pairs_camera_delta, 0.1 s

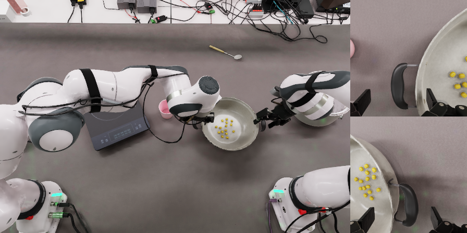R 401 40 1038, -44 49 75, 90 23 37, 89. L 92 30 1036, -4 38 93, 100 6 2, 89. Camera 1036, 2 -39 -92

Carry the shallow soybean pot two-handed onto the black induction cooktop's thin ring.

R: position x=-8 y=+1 z=+13 rotation rx=+0.6 ry=-1.8 rz=-3.0 | L: position x=+5 y=+6 z=+6 rotation rx=-0.9 ry=+0.4 rz=-2.9
